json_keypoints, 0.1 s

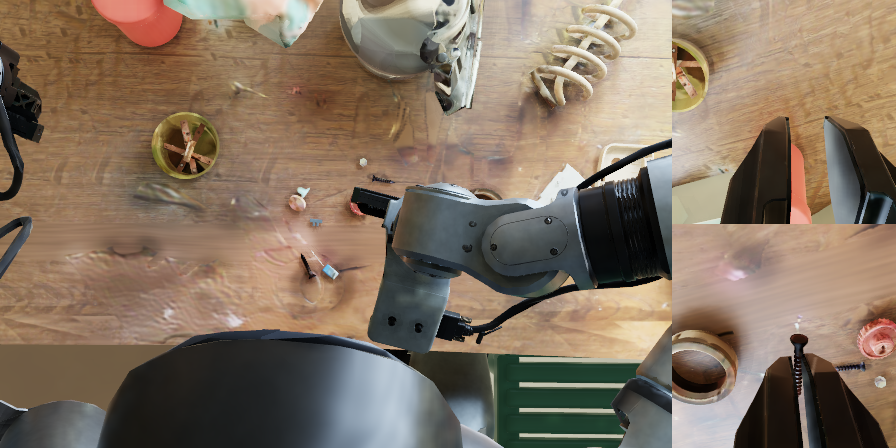R 162 -67 67, 0 0 -100, 23 97 0, 2. L 244 250 142, -1 0 -100, 31 95 0, 14. Camera 141 -4 705, 4 1 -100, 5 -100 -1
{"right": {"points": [162.2, -66.3, 187.4, 159.8, -77.5, 67.5, 164.8, -55.9, 67.4]}, "left": {"points": [245.1, 249.4, 262.2, 248.8, 265.9, 142.2, 238.3, 233.9, 142.2]}}

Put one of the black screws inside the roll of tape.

{"right": {"points": [162.7, -67.0, 187.4, 160.6, -77.3, 67.5, 165.2, -57.8, 67.4]}, "left": {"points": [245.1, 249.3, 262.1, 248.7, 266.3, 142.2, 238.0, 233.8, 142.1]}}
